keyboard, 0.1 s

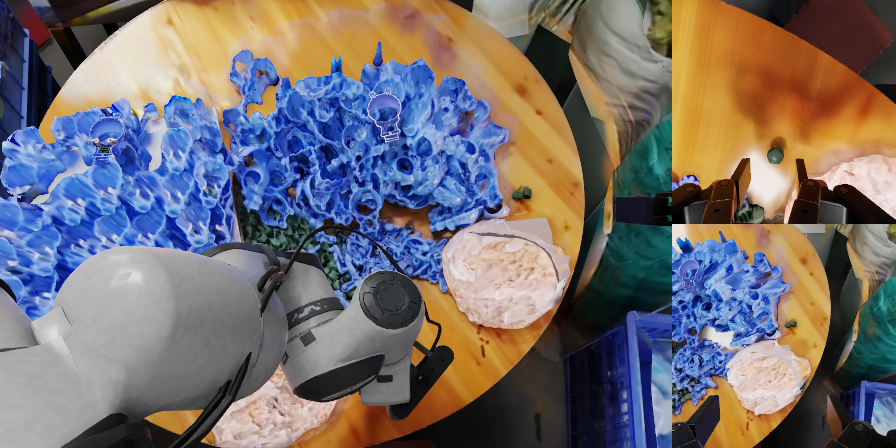R 366 555 295, -3 88 48, 100 2 4, 88. L 58 915 190, 0 100 0, -68 0 -73, 41. Camera 965, 0 90 44, 100 0 0

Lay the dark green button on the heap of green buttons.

L> f1 x1
